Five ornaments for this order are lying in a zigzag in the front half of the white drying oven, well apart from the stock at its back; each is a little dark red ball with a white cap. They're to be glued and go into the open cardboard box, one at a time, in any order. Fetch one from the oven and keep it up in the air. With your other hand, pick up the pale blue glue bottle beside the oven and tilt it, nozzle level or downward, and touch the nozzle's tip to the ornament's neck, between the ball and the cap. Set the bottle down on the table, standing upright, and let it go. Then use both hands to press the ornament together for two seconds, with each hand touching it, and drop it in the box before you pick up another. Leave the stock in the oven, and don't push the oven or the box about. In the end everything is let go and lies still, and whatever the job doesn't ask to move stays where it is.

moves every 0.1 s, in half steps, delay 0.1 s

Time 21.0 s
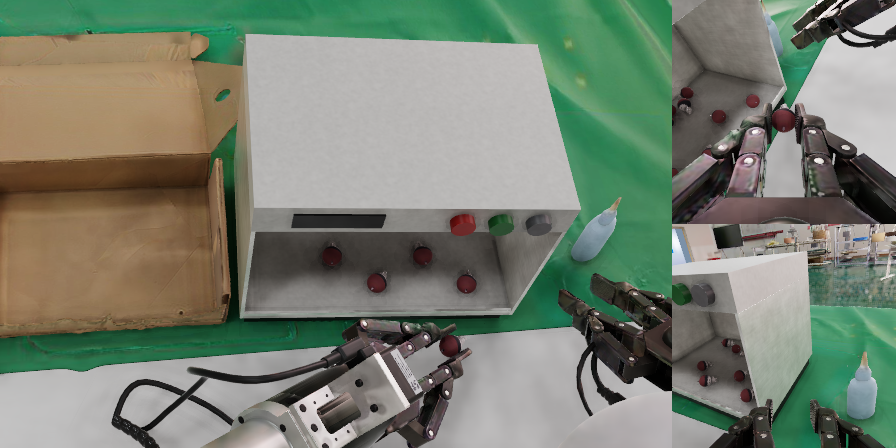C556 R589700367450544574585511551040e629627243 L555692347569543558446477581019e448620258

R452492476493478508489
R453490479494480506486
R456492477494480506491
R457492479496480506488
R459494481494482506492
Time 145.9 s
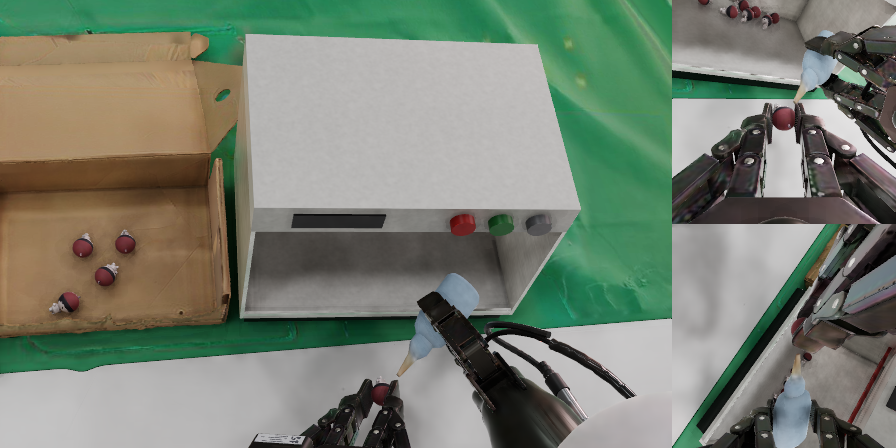C556 R549692353470544585443421521037e593622218 L536693334539542582412544519018e456621228

R492500495
R493502491
R495502492
R495502492
R495502492
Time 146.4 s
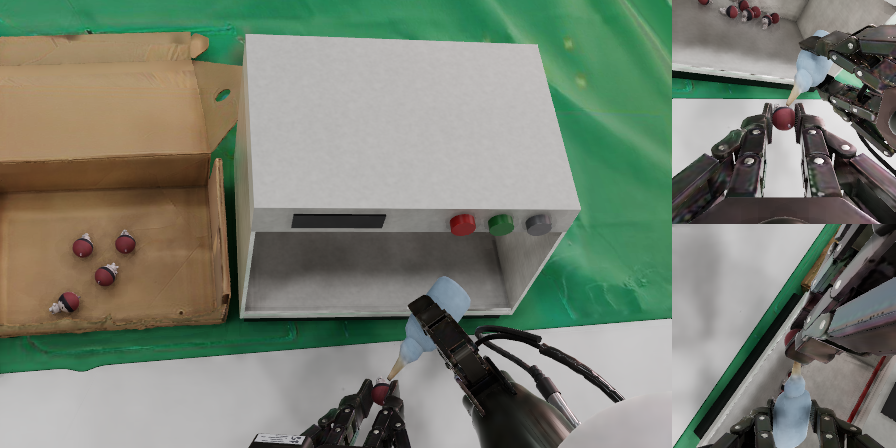C556 R547692352470544585443420521037e592622218 L537693334539542582412544519018e456621228

R496502494
R498502496
hold
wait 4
R507500509
R514498521
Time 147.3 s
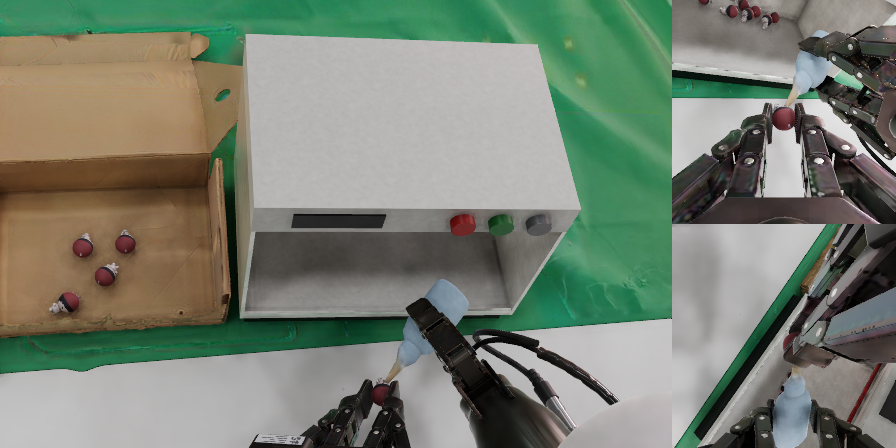C556 R547692351470544585443420521037e592621218 L537693334539542582412544519018e456621228

R528494526498504506490
R540490525497508514490
R553490520492512523490
R559494514490514527490
R565492513488516529490
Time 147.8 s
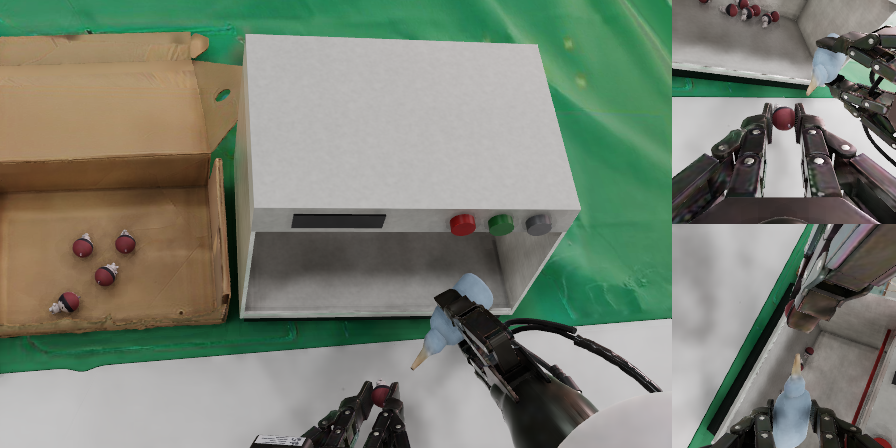C556 R555692354469545583455415529037e595623219 L537693334539542582412544519018e456621228

R564494509486516531490
R566494509486516531490e560502506
R566496509486514529490e574502509
R557496512488512527490 L502500502500502504490
R553496516486514529490 L502500502503506508490
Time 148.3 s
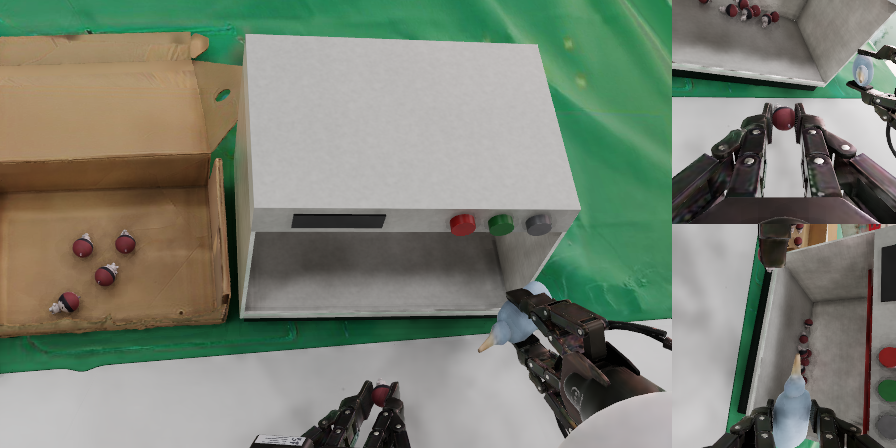C556 R570692355466548581486412546037e606623220 L537693334539542582412544519018e456621228

R555500520484516529490 L506498504505510510490
R552500526486518529490e534508525 L506504504507516519490
R548500532486518529490e536510529 L503504508510518521490
R544504531486518529490 L503502510512518523490
R539502537488520529490 L505506508512518525490
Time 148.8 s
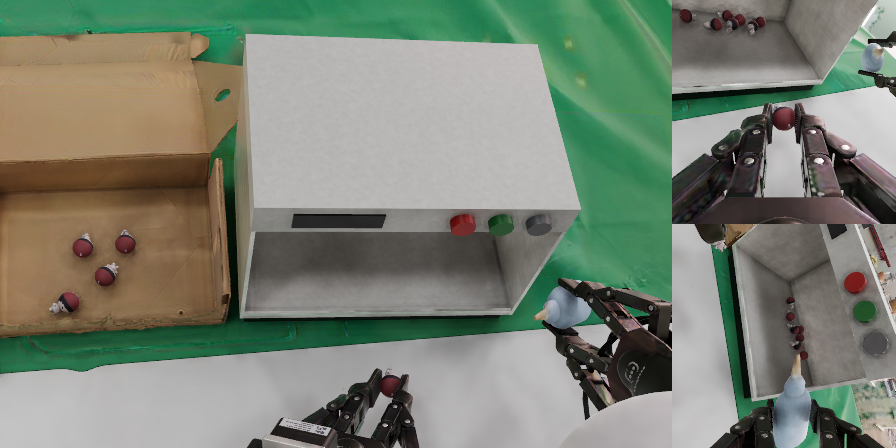C556 R581693360464550579518421559037e614625226 L539692336543541581410530532018e455621230

R539504539490520527490 L505506508510518523490
R535504545490522529490 L505506508512520525490
R533506545490524529490 L505504508512520525490
R529506548492524527490 L505506508512520525490
R524506550492524529490 L505504508512518523490
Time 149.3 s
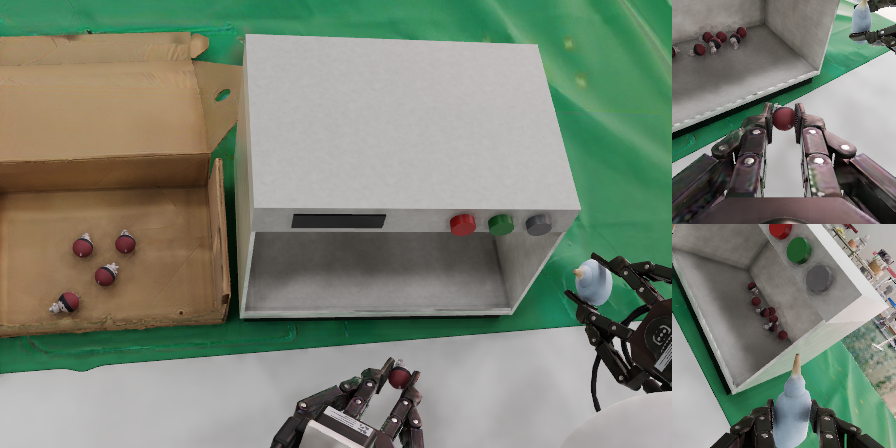C556 R590696368466550580546435560037e614629233 L541692339547542578413508548018e454622233

R522506552494524532490e499514540 L503504510512518523490
R522506552494524530490e501512540 L505506508512520523490
R523510548494524528490 L505504508514520523490
R520506550494524528490 L505506508514520523490
R521510548494524530490 L506506506514520523490
